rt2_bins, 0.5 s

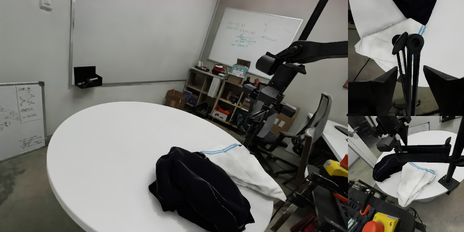R 429 -216 244, 12 -5 -99, 99 -9 12, 46. Camera 392 473 403, 44 -81 -38, -78 -56 28

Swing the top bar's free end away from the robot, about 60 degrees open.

0 145 126 128 129 122 111 164
